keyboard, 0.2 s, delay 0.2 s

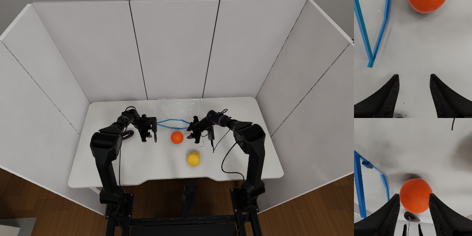R 79 969 561, -51 85 9, 1 11 -99, 43. L -154 962 567, 33 93 14, 8 12 -99, 44. Camera 1056, 0 82 57, 100 -1 0

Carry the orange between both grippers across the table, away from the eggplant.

R> a1 f2 L> d12 f2 e1 l1
